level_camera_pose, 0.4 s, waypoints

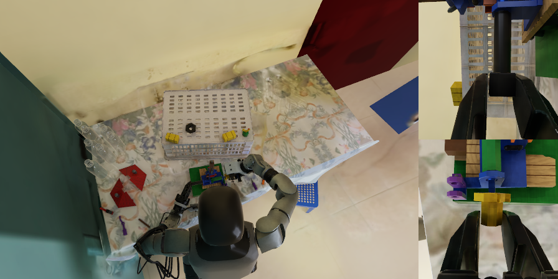R 99 1088 329, -53 84 -14, -17 5 98, 16. L -83 1080 293, 38 -7 92, -3 100 9, 20. Camera 1163, 0 90 43, 100 0 0
R525772332447584486483505598016 L479770323538493592497600509020

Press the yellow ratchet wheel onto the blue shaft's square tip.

R522771332448584486479503598000 L481769323540491591500600510000
